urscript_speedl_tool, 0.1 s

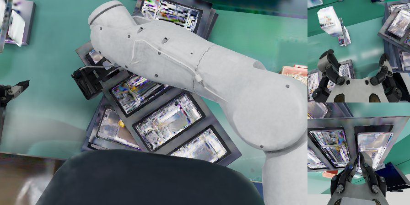R -71 889 256, -3 100 5, -55 -6 83, 4. L -344 821 216, 28 60 75, 93 2 -36, 120. Camera 1056, 0 99 17, 100 0 0

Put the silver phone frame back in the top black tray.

speedl(in_tool([0.001, 0.007, 0.016, 0.00, 0.00, 0.00]), a=5) # right
rq_move(255) # right
speedl(in_tool([0.000, 0.000, 0.000, 0.00, 0.00, 0.00]), a=5) # left
rq_move(0) # left
